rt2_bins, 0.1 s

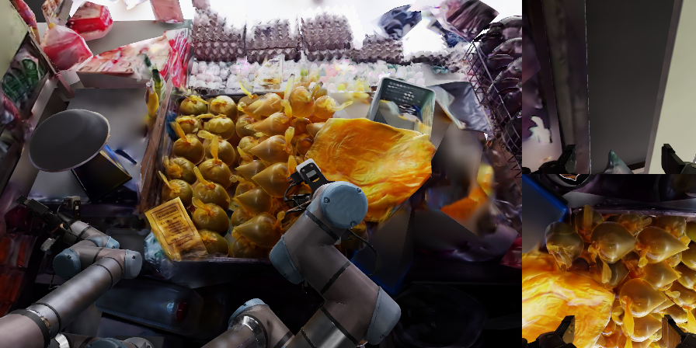R 381 -308 316, 48 2 -88, -3 100 1, 88. L 422 591 186, 40 87 27, -2 -29 96, 87. Camera 3 -206 1075, 51 6 -86, 3 -100 -5

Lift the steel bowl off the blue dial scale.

0 128 128 128 128 128 128 0 128 128 128 128 128 129 0
